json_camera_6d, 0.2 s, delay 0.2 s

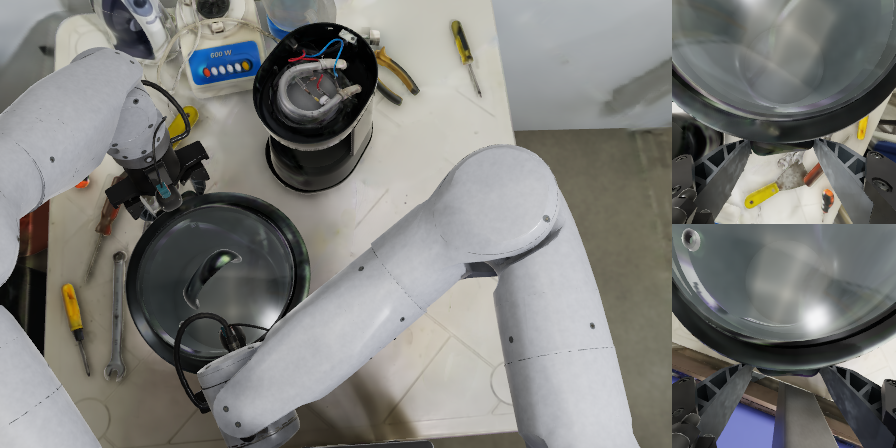R -111 200 939, -8 10 99, 91 -40 12, 68. L -232 -29 1010, 12 47 88, -85 50 -15, 65. Camera 1150, 0 -29 -96
{"right": {"position": [-0.111, 0.200, 0.939], "rotation": [-0.408, -0.911, 0.057, 0.909, -0.400, 0.117], "gripper": 0.068}, "left": {"position": [-0.232, -0.029, 1.010], "rotation": [0.508, 0.730, -0.458, -0.853, 0.500, -0.150], "gripper": 0.065}}

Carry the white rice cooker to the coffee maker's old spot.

{"right": {"position": [-0.113, 0.197, 0.936], "rotation": [-0.403, -0.914, 0.050, 0.911, -0.395, 0.121], "gripper": 0.027}, "left": {"position": [-0.232, -0.031, 1.008], "rotation": [0.505, 0.734, -0.454, -0.855, 0.497, -0.149], "gripper": 0.024}}
